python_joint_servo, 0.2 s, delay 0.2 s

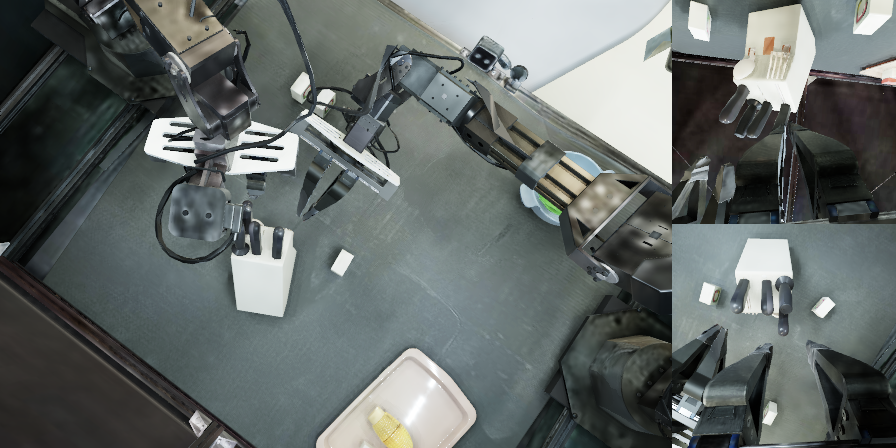R joints -14 -10 18 -15 70 51, 125 -143 209, 29 13 -95, 48 -88 3, 29. L joints -11 43 -27 60 89 60, 93 -68 157, 88 -5 -48, -4 98 -18, 2. Camera 159 27 763, -12 -8 -99, -58 81 0
right.servo_j([-0.245, -0.170, 0.307, -0.257, 1.228, 0.894])
right.gripper.move(0.029)
left.servo_j([-0.185, 0.750, -0.476, 1.055, 1.550, 1.054])
left.gripper.move(0.002)

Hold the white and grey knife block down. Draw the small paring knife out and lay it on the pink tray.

left.servo_j([-0.176, 0.781, -0.508, 1.126, 1.474, 1.102])
left.gripper.move(0.000)
